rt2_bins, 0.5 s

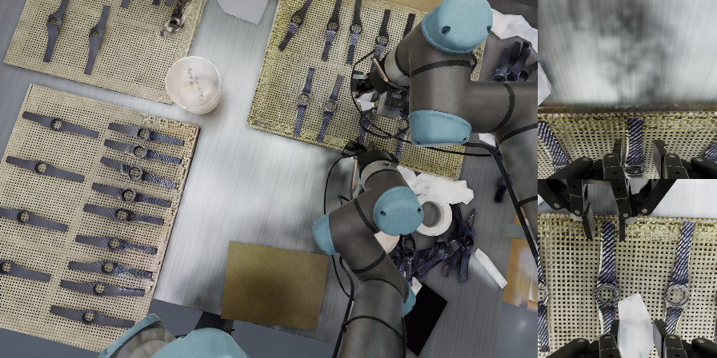R 766 15 101, 13 0 -99, 1 100 0, 38. L 656 -20 48, 60 -4 -80, 7 100 0, 36. Camera 443 226 708, 10 -2 -99, 20 -98 4

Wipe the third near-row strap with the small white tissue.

0 118 110 120 128 113 128 255 125 127 118 128 128 130 151
